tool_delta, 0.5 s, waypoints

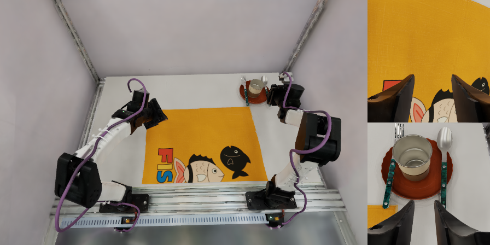R 427 777 677, -3 33 94, 100 1 3, 27. L -114 749 510, 28 72 64, 85 -50 19, 49. Camera 916, -1 83 55, 100 1 0

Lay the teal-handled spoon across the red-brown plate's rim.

R504501500500501500501 L500500500500500500501
